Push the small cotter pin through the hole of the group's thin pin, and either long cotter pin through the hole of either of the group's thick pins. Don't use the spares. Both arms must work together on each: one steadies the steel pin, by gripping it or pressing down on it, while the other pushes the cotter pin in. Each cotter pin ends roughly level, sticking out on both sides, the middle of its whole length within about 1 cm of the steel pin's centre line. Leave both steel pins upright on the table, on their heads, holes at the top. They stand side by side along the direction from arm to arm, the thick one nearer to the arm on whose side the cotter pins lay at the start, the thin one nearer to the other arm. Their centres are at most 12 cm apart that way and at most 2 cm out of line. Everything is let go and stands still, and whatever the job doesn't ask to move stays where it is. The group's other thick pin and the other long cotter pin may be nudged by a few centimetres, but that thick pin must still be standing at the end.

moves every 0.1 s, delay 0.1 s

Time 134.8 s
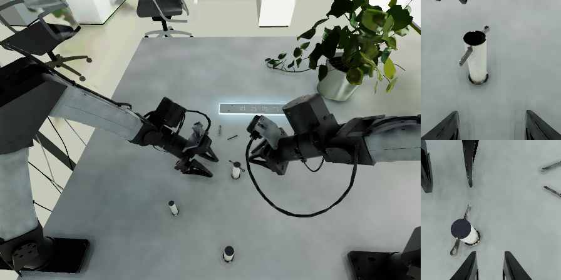C551 R529621334437572529543502590021 L503627329584548473471497404051

R496508514502479500500 L487454492501479496500
R497510519502477500500 L482462483499476499500
R496509519502475501500 L481465482499474499500
R495508518503474502500 L479472482499472498500
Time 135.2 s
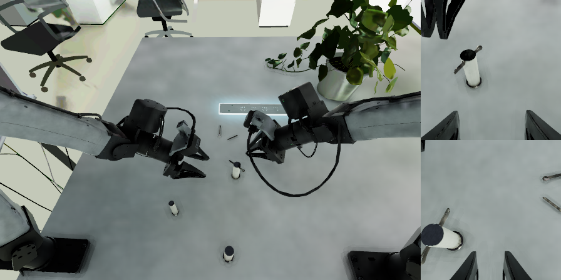C551 R528625341434573516527504596021 L497620322587549492491500400051

R494507518504474503500 L477479482500470498500
R495508518504474503500 L475482482500469498500
R495508519504474503500 L474483484500468498500
R495508520505474503500 L474481487501466497500
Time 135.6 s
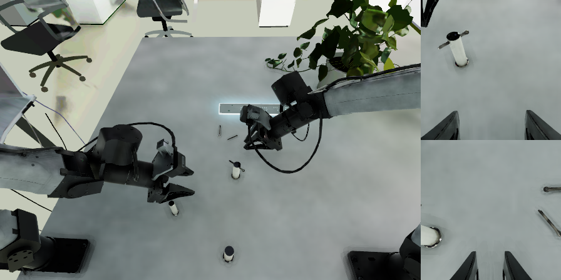C551 R527628349432574499505506600021 L488618309585552514515501401051

R495508521506475504500 L473482488500465496500
R496509522506475505500 L472484490500464496500
R497510522505475505500 L472484492501464495500
R497507514506481505500 L481483503501471493500
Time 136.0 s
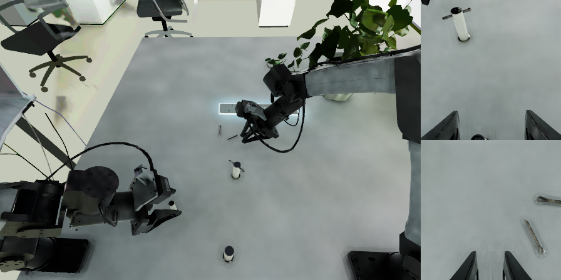C551 R526630356434573486486507599021 L481619299577555531536503407051

R497507513506482505500 L482484506501471491500
R498506510504483504500 L483488502501473493500
R498508514504484504500 L484489496500475493500
R500510511503487503500 L490487501500476490500
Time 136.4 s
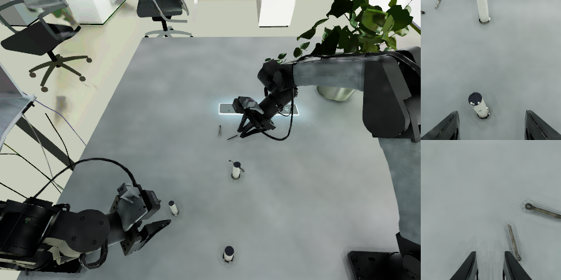C551 R525632363435572475468504595021 L472621294565557551557509418051

R500509509503489503500 L498485504499479488500
R499507506502490503500 L502485503498483487500
R500507505502491503500 L504486502498486489500
R501508504501493502500 L505487500498488490500
